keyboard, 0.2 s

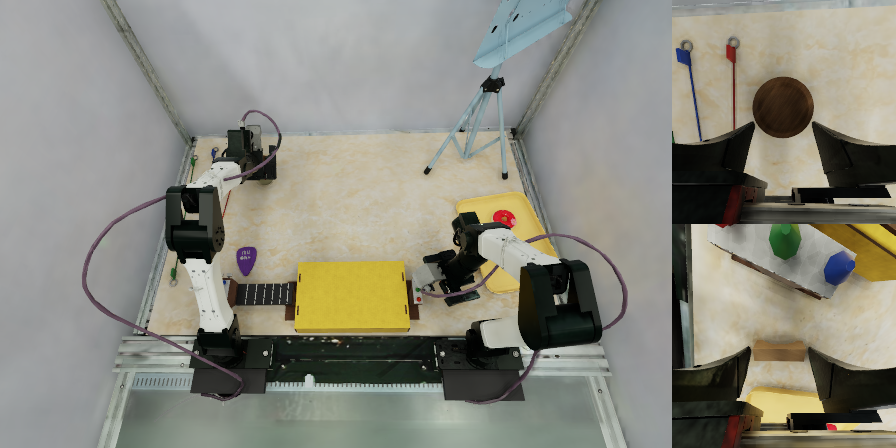R 263 938 336, -35 93 -13, -35 0 94, 89. L -285 894 707, 3 71 70, 100 0 -4, 90. Camera 960, -4 87 50, 100 4 0

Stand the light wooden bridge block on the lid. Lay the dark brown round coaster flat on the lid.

-
